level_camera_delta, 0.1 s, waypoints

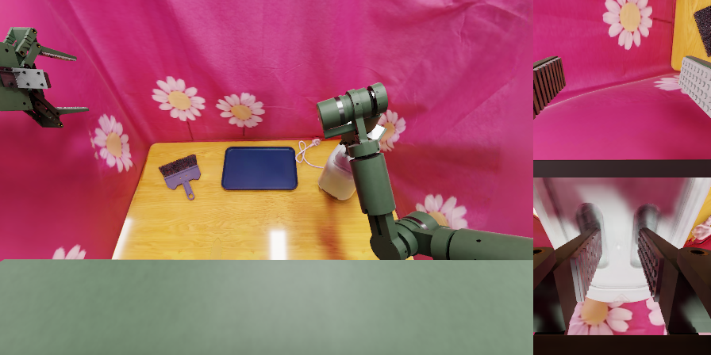R 296 567 454, 27 90 35, -79 0 61, 31. L -389 273 397, 2 62 78, -2 78 -62, 85. Camera 745, 0 85 53, 100 0 0

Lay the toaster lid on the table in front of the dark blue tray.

R500500500500501500486
